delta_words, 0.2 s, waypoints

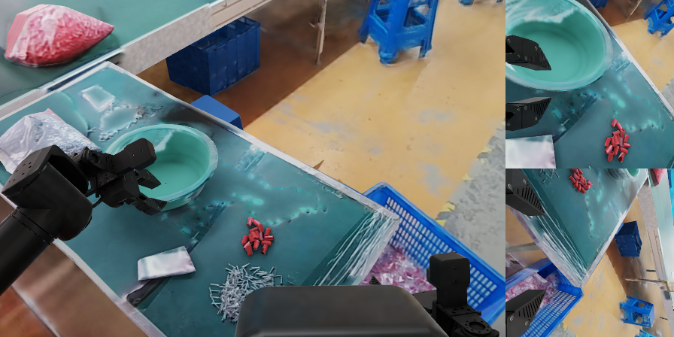R 275 748 389, -14 60 79, 99 2 16, 108. L -237 729 588, 30 83 47, 35 36 -86, 44. Camera 862, -1 74 67, 100 2 0

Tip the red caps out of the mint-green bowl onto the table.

L left 4 up 36 near 7 tipaway 0 open 1
